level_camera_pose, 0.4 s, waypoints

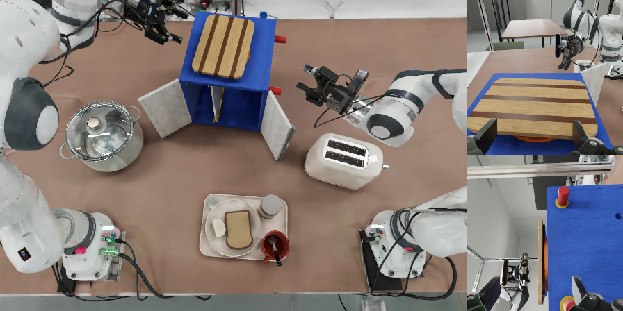R 207 730 536, -80 0 60, 0 100 0, 82. L -150 654 650, 91 41 -12, -13 0 -99, 85. Camera 1036, 0 94 35, 100 0 0
R552683384420500560500600500082 L463664413591541488487500401085

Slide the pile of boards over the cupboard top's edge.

R552683383420500560501600500082 L464670415590542488486501401085
